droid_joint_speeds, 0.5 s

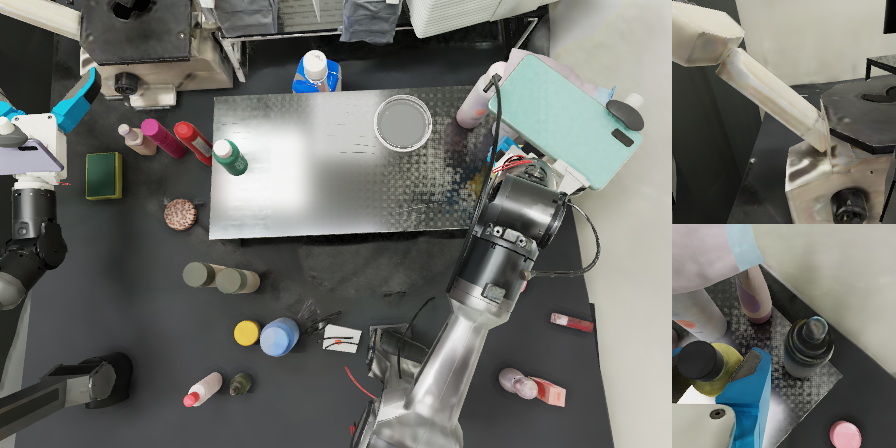R joints -28 71 -75 -11 61 157, 291 -493 220, 39 -43 -82, -75 -66 -1, 45. L joints 1 88 -36 -2 -50 147, 538 275 207, 100 2 -1, 1 -99 -13, 157. Camera 120 -193 855, 15 0 -99, -10 -100 -1

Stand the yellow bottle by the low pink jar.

[-0.03, -0.19, 0.12, 0.02, 0.03, -0.01, 0.78, 0.00, 0.00, 0.00, 0.00, 0.00, 0.00, 0.00]
